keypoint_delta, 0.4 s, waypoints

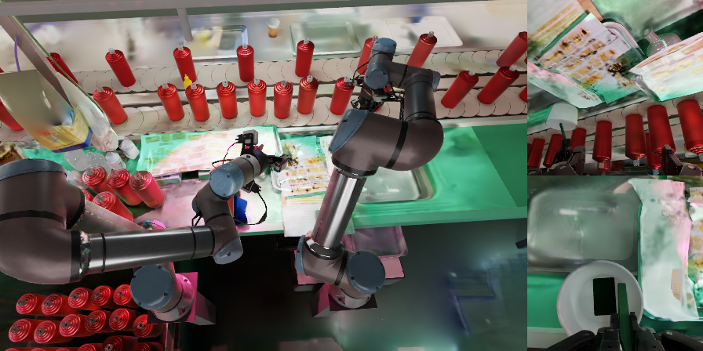R 409 912 836, 0 99 -15, -99 -1 -11, 13. L 23 788 568, 41 57 71, -86 0 50, 78. Camera 1072, -1 86 52, 100 1 0

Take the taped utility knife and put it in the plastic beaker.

R526509504493499502518500503 L500500500504500498496500502
